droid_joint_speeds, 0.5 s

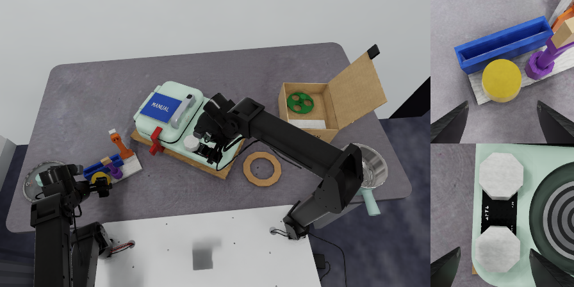R joints 41 86 76 -58 -6 -17, 249 -66 158, 19 32 -93, 86 -51 0, 64. L joints 17 31 27 -50 8 11, 182 331 93, 57 3 -82, 4 -100 0, 65. Camera -146 -44 865, 50 -3 -87, -9 -100 -1

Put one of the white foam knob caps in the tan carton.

[-0.01, 0.01, -0.28, 0.29, -0.01, -0.01, 0.56, 0.00, 0.00, 0.00, 0.00, 0.00, 0.00, 0.25]
